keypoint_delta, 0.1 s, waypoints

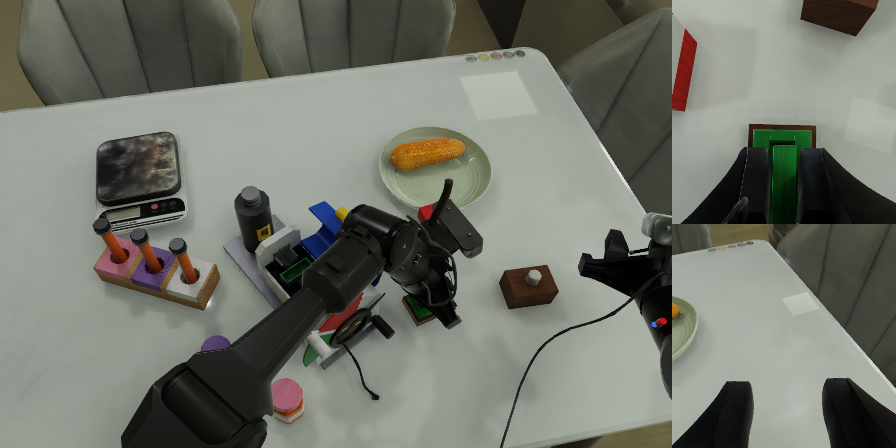R 366 562 368, 18 43 89, 98 1 -20, 34. L 142 684 379, 44 87 21, 42 0 -91, 12. Camera 743, 0 82 58, 100 0 0

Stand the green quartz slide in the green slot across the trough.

R500501499495498502503498500 L483443497513488522513488511
